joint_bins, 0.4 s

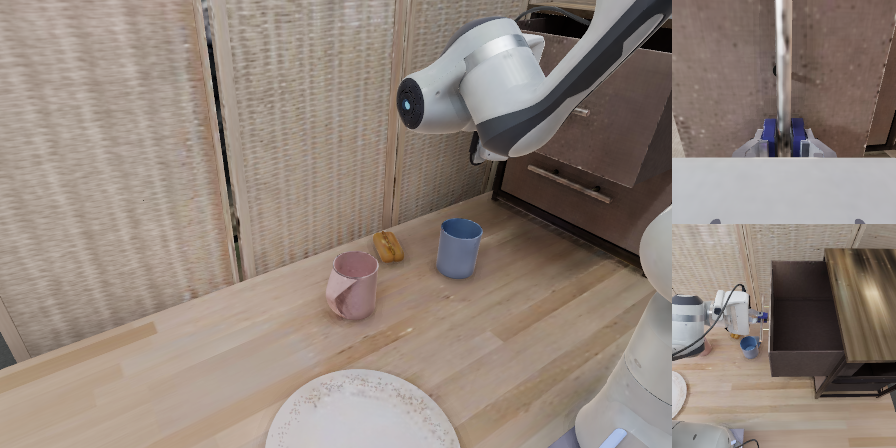R joints -4 -13 8 -151 -82 95 93, 383 -191 352, 1 -99 -12, 0 12 -99, 11. Camera -80 513 567, 72 -46 -52, -53 -85 0

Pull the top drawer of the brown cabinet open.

129 128 129 128 130 126 128 0
